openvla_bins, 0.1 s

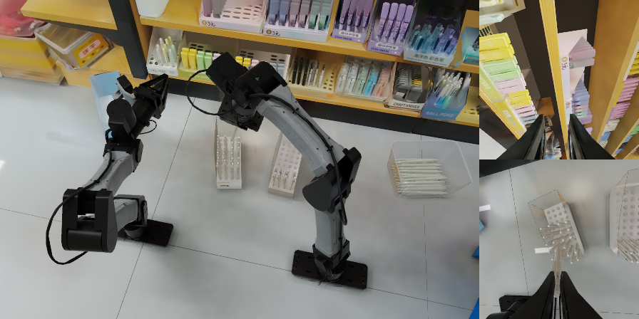R -1 -98 1009, -10 16 98, 92 39 3, 7. L -206 -213 1097, 46 -81 37, 5 -39 -92, 23. Camera 1100, 0 -54 -84

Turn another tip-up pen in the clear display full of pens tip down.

127 129 128 128 129 127 0 128 128 128 128 128 128 61
